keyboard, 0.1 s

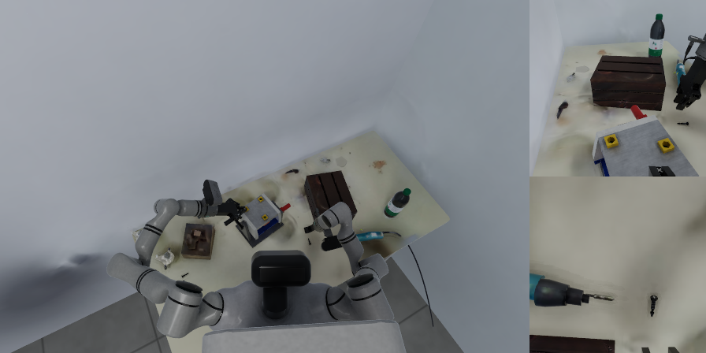R 222 1207 512, -7 97 25, -96 0 -27, 23. L -70 1076 541, 75 60 28, 33 3 -94, 8. Camera 1287, 1 84 54, 100 -2 0

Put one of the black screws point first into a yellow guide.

R> x1 L> f2 w7 i1 l3 x8
